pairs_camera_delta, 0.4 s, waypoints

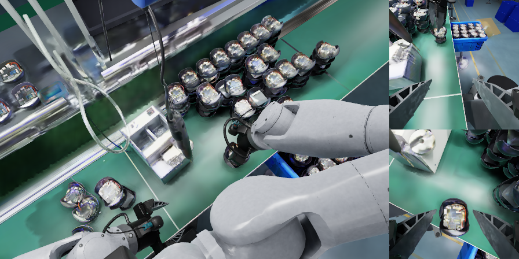R 130 60 794, -26 26 93, 47 -81 36, 72. L -61 249 693, 60 -6 80, 54 77 -34, 81. Camera 841, -1 -40 -92

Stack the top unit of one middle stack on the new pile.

R: position x=-29 y=-97 z=-57 rotation rx=+1.0 ry=+2.7 rz=+6.1 grip=+1 | L: position x=+0 y=+0 z=+0 rotation rx=+0.0 ry=+0.0 rz=+0.1 grip=+1
